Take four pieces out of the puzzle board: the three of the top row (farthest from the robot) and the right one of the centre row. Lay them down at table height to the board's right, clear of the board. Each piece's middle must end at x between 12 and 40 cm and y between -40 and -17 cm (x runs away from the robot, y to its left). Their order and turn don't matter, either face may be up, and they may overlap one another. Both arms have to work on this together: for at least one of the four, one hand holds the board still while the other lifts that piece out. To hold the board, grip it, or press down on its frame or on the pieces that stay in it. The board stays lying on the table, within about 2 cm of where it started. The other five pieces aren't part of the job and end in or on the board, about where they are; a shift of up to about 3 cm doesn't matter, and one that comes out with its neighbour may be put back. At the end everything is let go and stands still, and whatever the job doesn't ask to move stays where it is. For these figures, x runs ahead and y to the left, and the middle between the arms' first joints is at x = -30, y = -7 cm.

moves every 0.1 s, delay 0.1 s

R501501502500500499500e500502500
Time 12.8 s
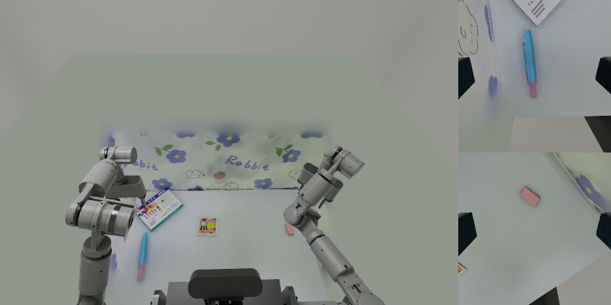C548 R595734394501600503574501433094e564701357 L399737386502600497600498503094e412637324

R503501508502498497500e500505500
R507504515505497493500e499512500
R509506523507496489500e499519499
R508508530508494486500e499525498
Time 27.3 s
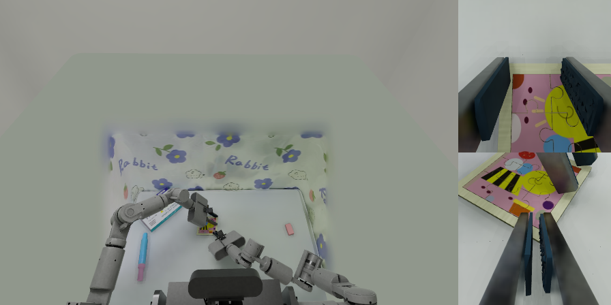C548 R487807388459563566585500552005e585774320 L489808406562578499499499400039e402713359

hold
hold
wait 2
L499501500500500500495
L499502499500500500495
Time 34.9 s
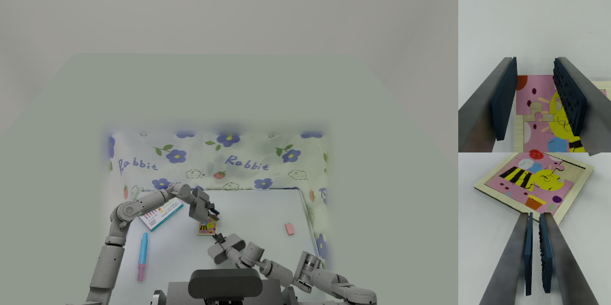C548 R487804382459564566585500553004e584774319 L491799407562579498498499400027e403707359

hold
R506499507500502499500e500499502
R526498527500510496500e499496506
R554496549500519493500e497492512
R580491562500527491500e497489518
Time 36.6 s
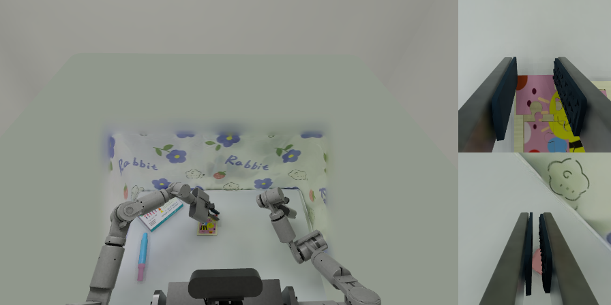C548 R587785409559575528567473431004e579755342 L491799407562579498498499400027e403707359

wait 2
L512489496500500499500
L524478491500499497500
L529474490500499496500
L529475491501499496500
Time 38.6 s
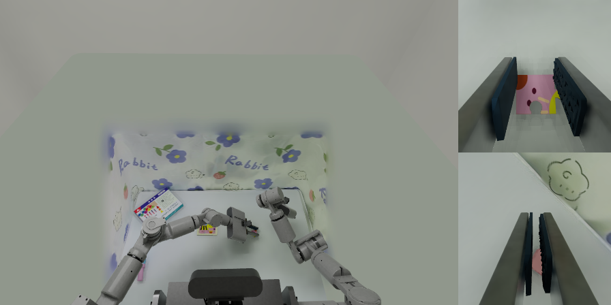C548 R587785409559575528567473431004e579755342 L544806389579562502503500400027e428732350

hold
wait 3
L500502499
L500505500
L500505500
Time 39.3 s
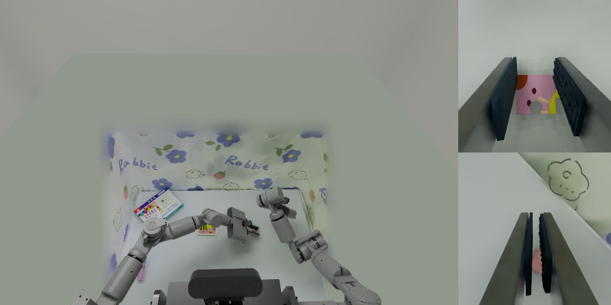C548 R587785409559575528567473431004e579755342 L544806390579562503504500400027e428732350

L500504499e504493501
L500502499500501500514e504492502
L500501500500500500511
hold
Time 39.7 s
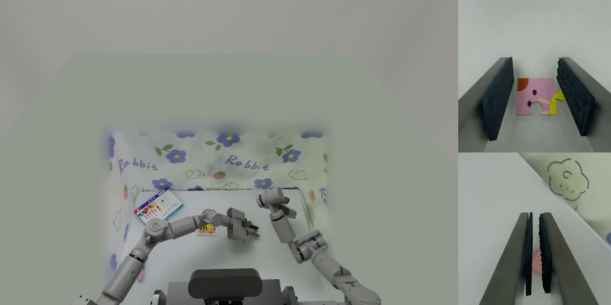C548 R587785409559575528567473431004e579755342 L544807390579562503503500400036e429732350

hold
hold
hold
L500496500
L500493500
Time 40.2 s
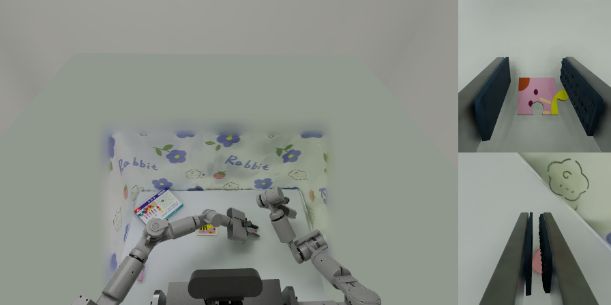C548 R587785409559575528567473431004e579755342 L544807389579562503503500400038e429730351

L485483504500500506500
L471475507500501513500e493439517
L466470511502501515500e496433513
L467470509501500514500
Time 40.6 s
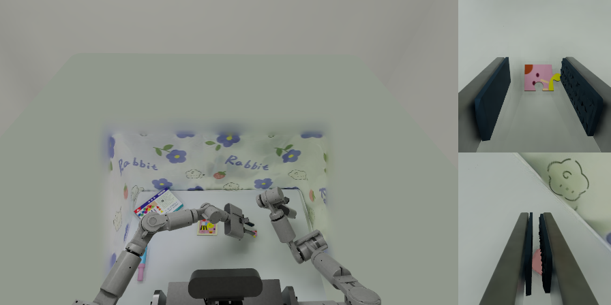C548 R587785409559575528567473431004e579755342 L537799391571570502503500400038e426717355

L481483505501501508500
L494496503
hold
hold
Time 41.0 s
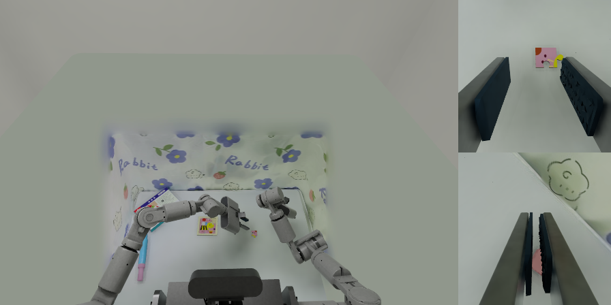C548 R587785409559575528567473431004e579755342 L530793393564577503503501400038e425704356

hold
L475507508500500503500e486499504
L419524523500501510500e455500511
L377535528499502514500e432502512
L396529517498502512500e442503507
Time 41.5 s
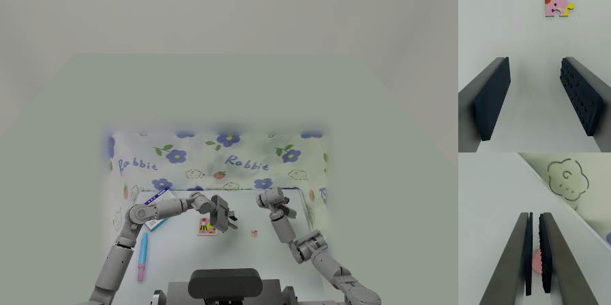C548 R587785409559575528567473431004e579755342 L508800397556583501501500400038e416704358

L454513505499500505500e474502502
L492502500
hold
hold
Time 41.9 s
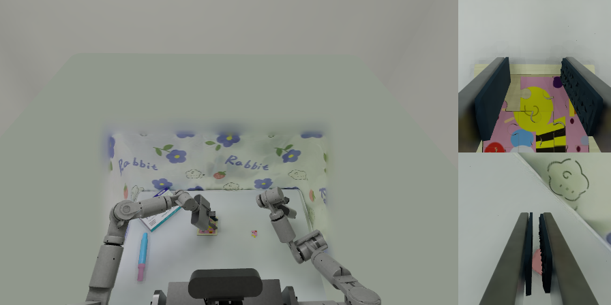C548 R587785409559575528567473431004e579755342 L489806399550587499500499400038e403705359

hold
L499501500
L499502500
L499502500
L498502500
L498502500
L499502500e505496500
L499502500e506496500
L500503499
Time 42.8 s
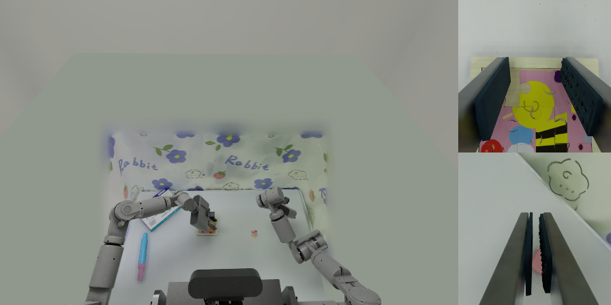C548 R587785409559575528567473431004e579755342 L488807399550587499500499400038e403705359

L500502500
L499502500
L499502500
L499502499
L499502499
L500502499
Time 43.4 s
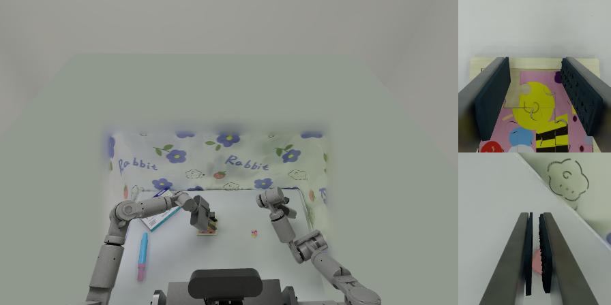C548 R587785409559575528567473431004e579755342 L488807399550587499500499400038e403704359

L500502499
L499502499
L499502499
L499502499
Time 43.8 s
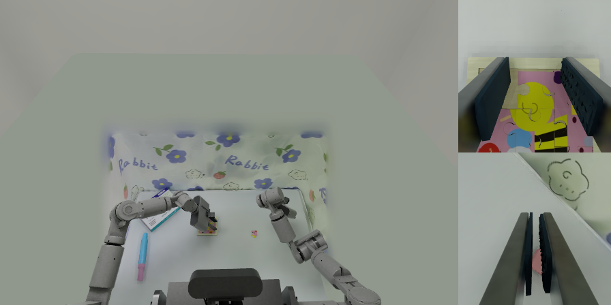C548 R587785409559575528567473431004e579755342 L488808399550587499500499400038e403704359

L500502499
L499502499
L500500500
hold
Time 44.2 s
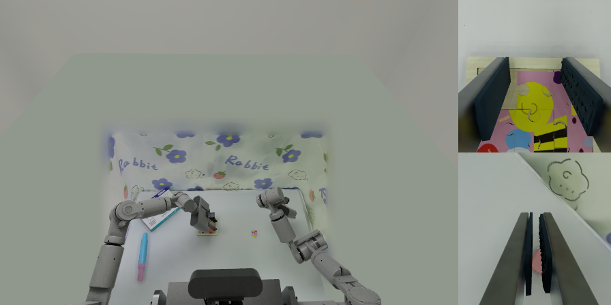C548 R587785409559575528567473431004e579755342 L488808399550586500501499400038e403704359

L499500499
hold
hold
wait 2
L500501500500500500492
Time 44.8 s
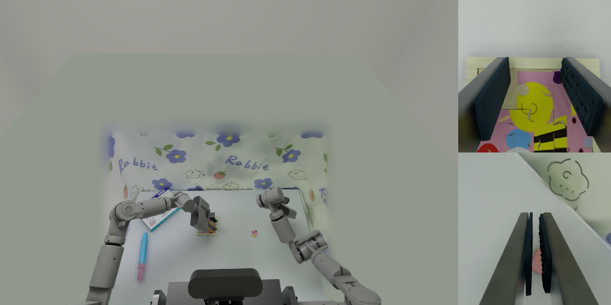C548 R587785409559575528567473431004e579755342 L488808399550586500500499400038e403704359

L500502499500500500492
L499501499500500500495
hold
hold
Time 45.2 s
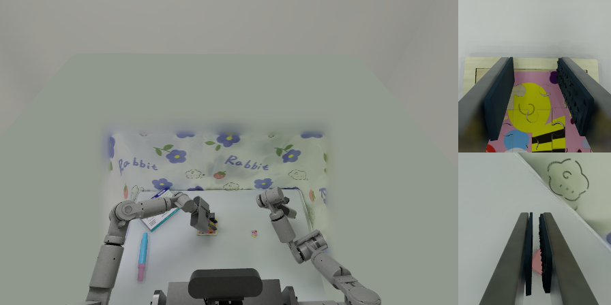C548 R587785409559575528567473431004e579755342 L488808398551586500501499400032e403704359

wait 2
L499502499500500500492
L499502499500500500492
L499501500500500500494
hold
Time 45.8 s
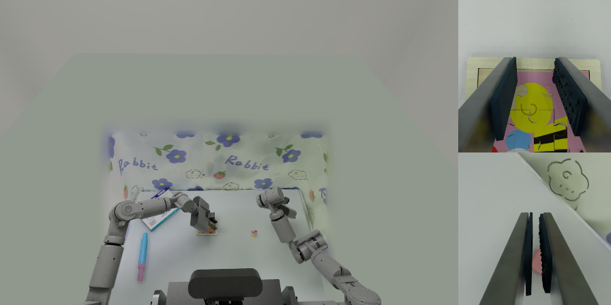C548 R587785409559575528567473431004e579755342 L488808399551586500501499400028e403704359

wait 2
L500498501500501500507
L502495503
L501493502
L501492502
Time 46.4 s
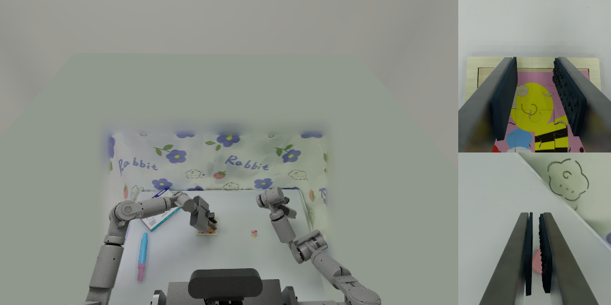C548 R587785409559575528567473431004e579755342 L487808399550586499500499400027e403705359

L505495501
L509499498
L508503498
L505506499
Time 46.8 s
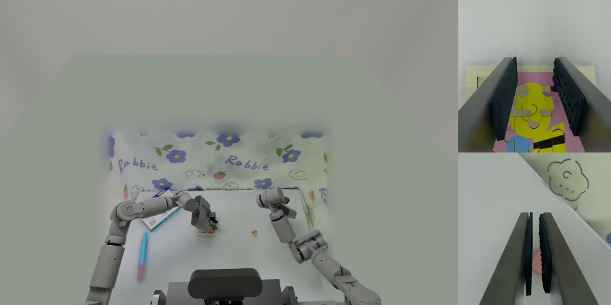C548 R587785409559575528567473431004e579755342 L489807398550587499499499400027e404704359

L502505500500500500514
L500502500500500500506
hold
hold
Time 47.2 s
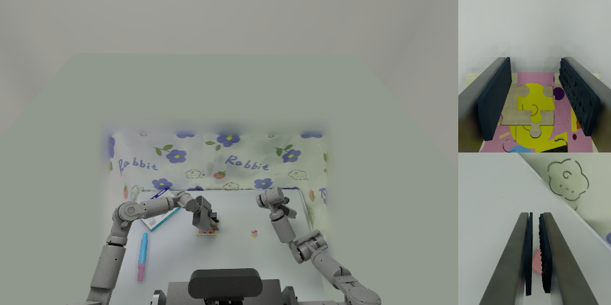C548 R587785409559575528567473431004e579755342 L490808399550586499500499400035e405705359

hold
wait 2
L500502499
L500504499
L500503499
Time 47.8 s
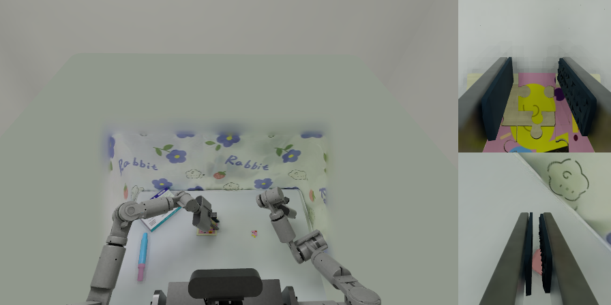C548 R587785409559575528567473431004e579755342 L491808399551586499500499400034e405705359

L500502499
L500502499500500501488
L500501500500500501488
L499501500500500500493
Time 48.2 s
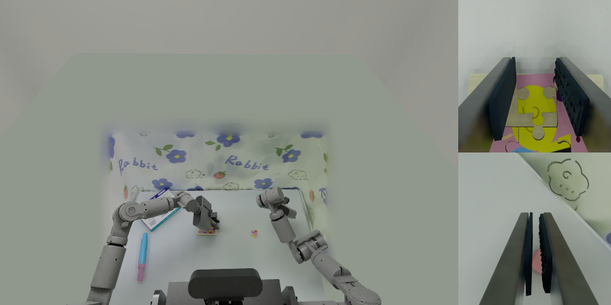C548 R587785409559575528567473431004e579755342 L491808399551586500501499400028e406705359

L499501499500500500495
L500501499500500500495
L499501499499500500495
L500497502499500500505
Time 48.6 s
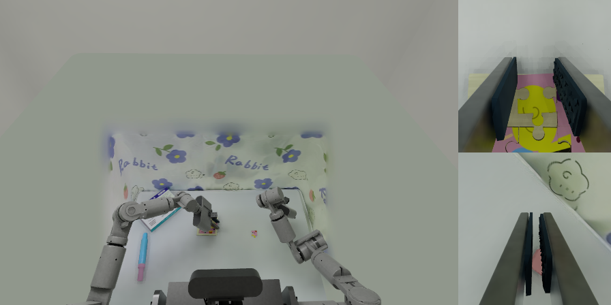C548 R587785409559575528567473431004e579755342 L491808399551586500501499400027e406705359

L502494505
L501493503
L501492501
L512485497501498498500
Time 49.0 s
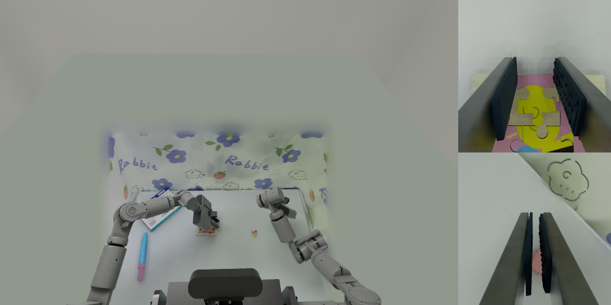C548 R587785409559575528567473431004e579755342 L491807400550587499500498400027e406705359

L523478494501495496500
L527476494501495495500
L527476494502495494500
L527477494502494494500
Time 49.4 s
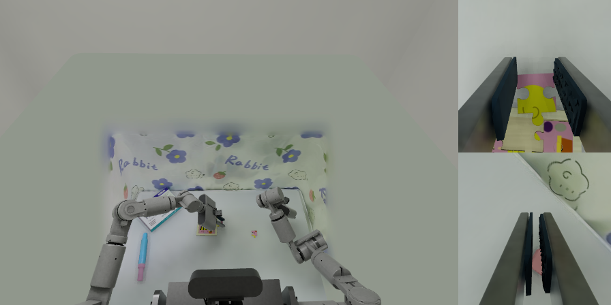C548 R587785409559575528567473431004e579755342 L500799398555583503507499400027e408698359

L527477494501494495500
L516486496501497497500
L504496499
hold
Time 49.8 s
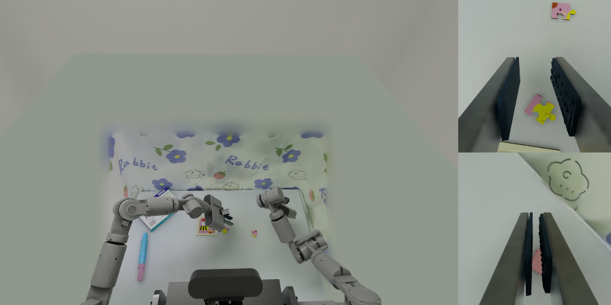C548 R587785409559575528567473431004e579755342 L509791396560580509513501401023e411690358

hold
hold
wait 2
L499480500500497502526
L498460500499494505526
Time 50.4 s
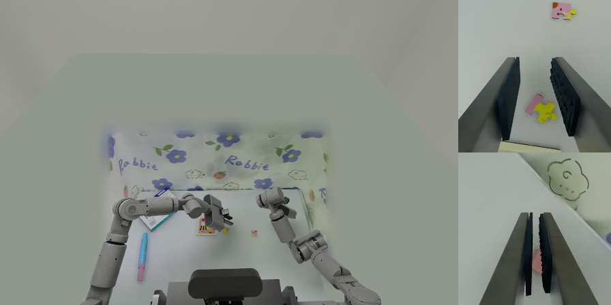C548 R587785409559575528567473431004e579755342 L508790396559580509514500401028e412688357

L498450502500494506516
L497451501500494506500
L497452501499493506500
L498452500499493506500
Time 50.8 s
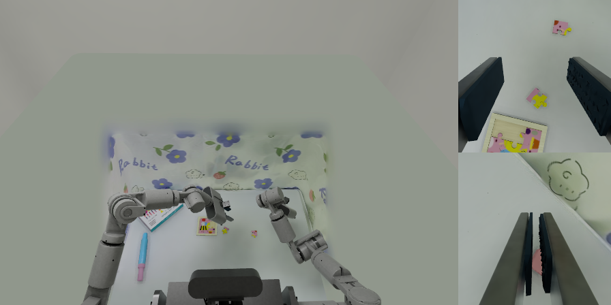C548 R587785409559575528567473431004e579755342 L507771396551585513524500403049e415670351

L498451500500494505500
L497452500499494505500e505474484
L498472501499496503500
L500492500
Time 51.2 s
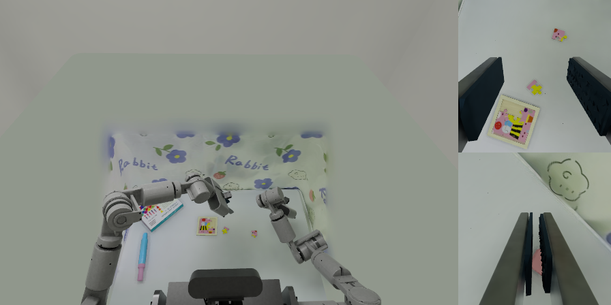C548 R587785409559575528567473431004e579755342 L506751396544588516533500406049e418659345

hold
hold
hold
L499502500e501500500
L497506501500498501500e501502501
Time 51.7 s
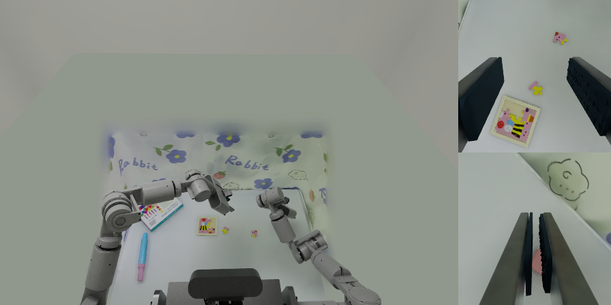C548 R587785409559575528567473431004e579755342 L506750396544588516534500406049e419658344

L494510503500497503500e501504502
L491515505500496504500e502507504
L488520506500494504500e501509505
L485524507500493505500e501511506
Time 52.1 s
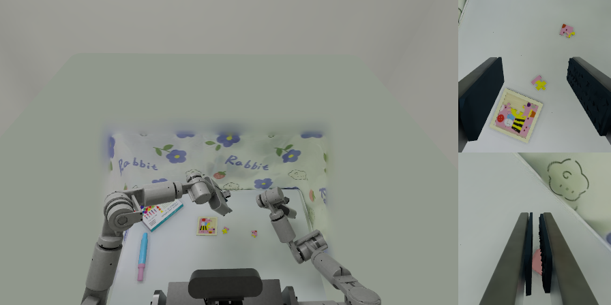C548 R587785409559575528567473431004e579755342 L502757398538591518540502409049e419660346

L484526507500492506500e502513507
L483528508501491506500e502515507
L483530508501491506500e502516508
L483531508502490505500e502518508
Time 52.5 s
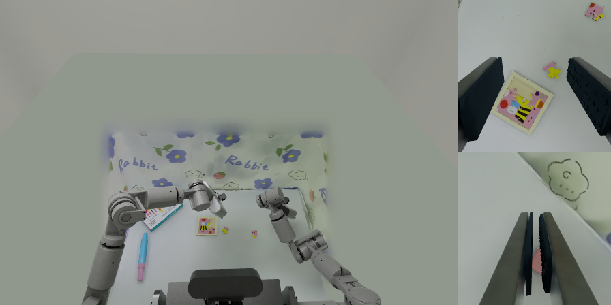C548 R587785409559575528567473431004e579755342 L495768401528593523552506415049e420666349

L484531508503490505500e502519508
L486530508503490504500e503520508
L488530507504490503500e502521507
L490528506505491502500e502521507
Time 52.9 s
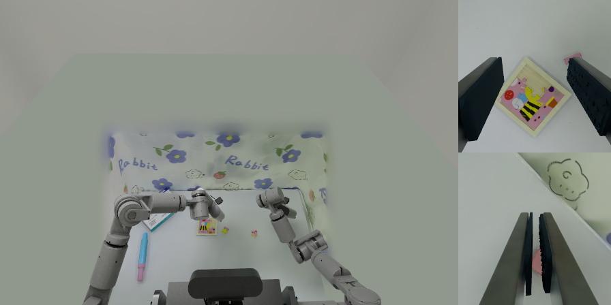C548 R587785409559575528567473431004e579755342 L490779404519593530564511424049e420673351

L494527504505491501500e502522507
L498525503505491500500e503523506
L501523501505492498500e503523505
L504522499505493496500e502522505
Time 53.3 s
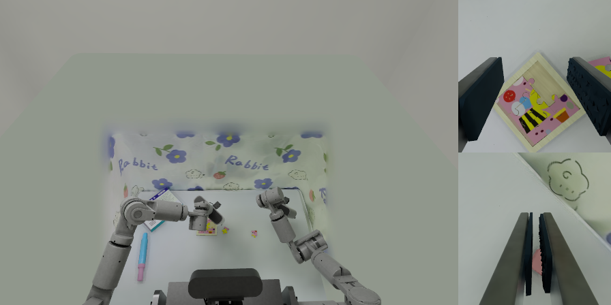C548 R587785409559575528567473431004e579755342 L487790406513591539575517436049e421682354

L508520497505494495500e502522504
L511517495505494495500e503522503
L513515493505495494500e503521502
L514514491504496492500e502519502
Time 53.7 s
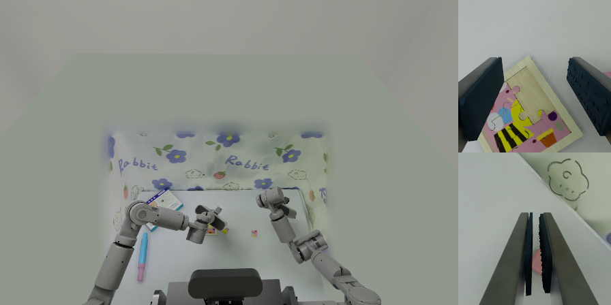C548 R587785409559575528567473431004e579755342 L491798405515587548582516445049e422691356

L515512490503497492500e501518502
L515510490502497492500e502517501
L515508489502497492500e502516500
L515506489502498493500e502514500
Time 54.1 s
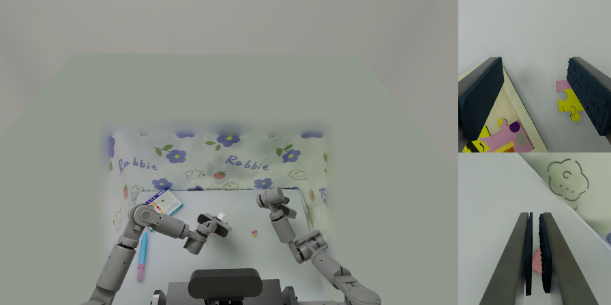C548 R587785409559575528567473431004e579755342 L497803401523582553587507451049e423698357

L513505490501499494500e502512500
L510504491500499495500e501509500
L507502493500499496500e501506500
L504501497e500504500
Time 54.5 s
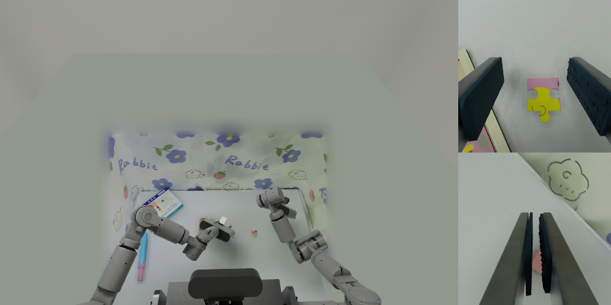C548 R587785409559575528567473431004e579755342 L502804398528579554588501453049e423703357

L502501499e500502500
hold
hold
hold
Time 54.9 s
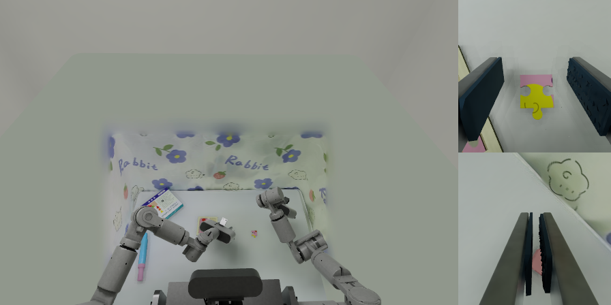C548 R587785409559575528567473431004e579755342 L503805397529579554588500453049e423704357

hold
L500500500
L500501501
L501502501
L501502501e496511501
L501503501e495512501
L500503501
L500502501
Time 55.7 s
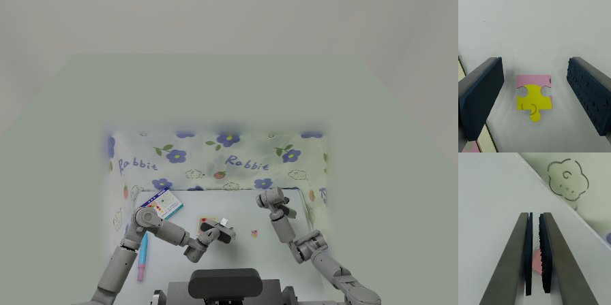C548 R587785409559575528567473431004e579755342 L503806397529579554588500453049e422707357

L501502501
L501503500
L500503500e497508500
L500502500e496508501
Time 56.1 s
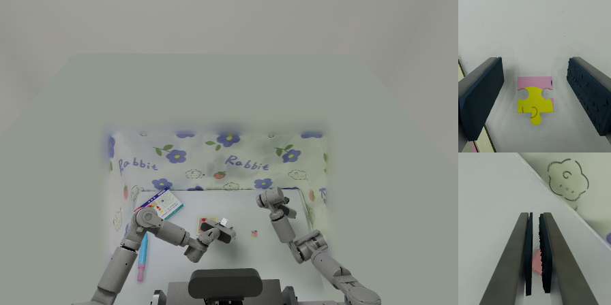C548 R587785409559575528567473431004e579755342 L503807397529579554588500453049e422708357

L500502500
L500502500
L499502499
L499502499
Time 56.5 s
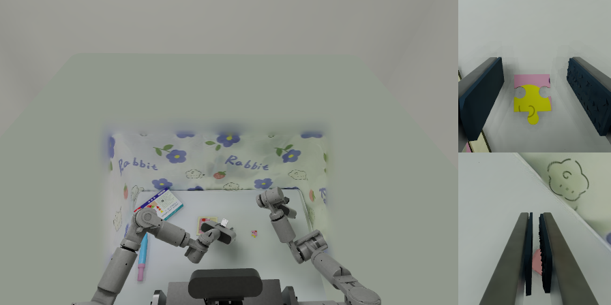C548 R587785409559575528567473431004e579755342 L504808397529579554588500453049e422710357

L500502499
L500502499
L499502499
L499502500
